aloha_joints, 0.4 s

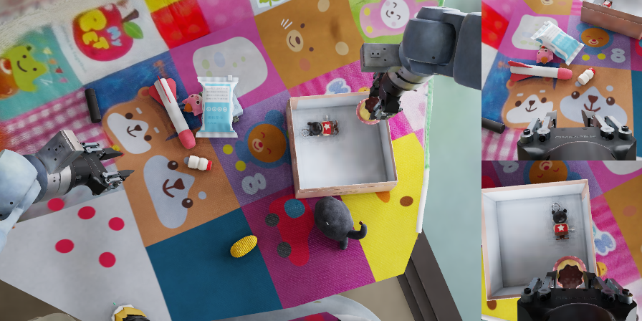R joints 67 55 -133 96 72 -21 -32, 468 -273 100, 4 10 -99, 97 -26 1, 39. L joints -44 -20 93 -104 -55 26 35, 466 213 127, 23 -48 -85, -93 -36 -4, 39. Camera 123 76 1198, 27 -7 -96, -24 -97 0
[-0.763, -0.351, 1.620, -1.810, -0.960, 0.446, 0.608, 0.38, 1.176, 0.963, -2.321, 1.680, 1.259, -0.370, -0.565, 0.38]

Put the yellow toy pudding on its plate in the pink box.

[-0.763, -0.351, 1.620, -1.810, -0.960, 0.446, 0.608, 0.37, 1.001, 0.982, -2.298, 1.617, 1.263, -0.329, -0.471, 0.00]
